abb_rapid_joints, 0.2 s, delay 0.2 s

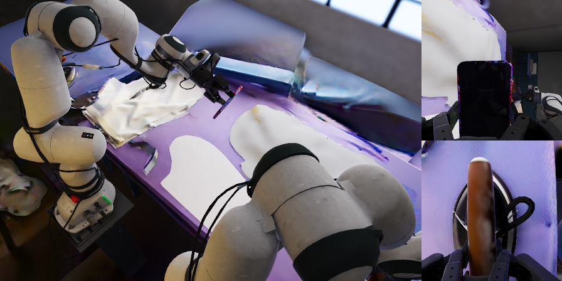R joints 3 14 -38 -136 16 146 -43, 408 -592 98, -1 1 -100, -8 -100 -1, 40. L joints 40 21 -37 -123 -67 119 46, 572 138 232, 13 -91 -40, 0 -40 91, 73. Camera -84 -364 1060, 45 41 -80, 67 -74 0
T_ROB_R: MoveAbsJ [3.3,14.3,-37.5,-136.5,16.0,145.9,-42.8], vmax, fine, tool0;
T_ROB_R: g_MoveTo 39.9;
T_ROB_L: MoveAbsJ [39.7,21.2,-36.7,-123.0,-66.7,118.7,46.3], vmax, fine, tool0;
T_ROB_L: g_MoveTo 72.5;

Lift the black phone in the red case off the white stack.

T_ROB_R: MoveAbsJ [2.6,15.8,-36.8,-136.4,17.4,147.2,-44.0], vmax, fine, tool0;
T_ROB_R: g_MoveTo 73.7;
T_ROB_L: MoveAbsJ [41.9,22.3,-39.8,-125.8,-79.1,113.7,51.0], vmax, fine, tool0;
T_ROB_L: g_MoveTo 32.7;
